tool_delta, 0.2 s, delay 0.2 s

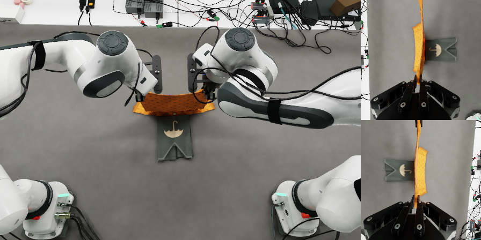R 116 731 436, -10 98 19, -4 -19 98, 11. L -125 743 431, 6 98 19, 8 18 -98, 12. Camera 1023, 3 92 39, 100 -3 0

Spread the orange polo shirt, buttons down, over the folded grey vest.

R517607446492500496489 L508400432503501503489
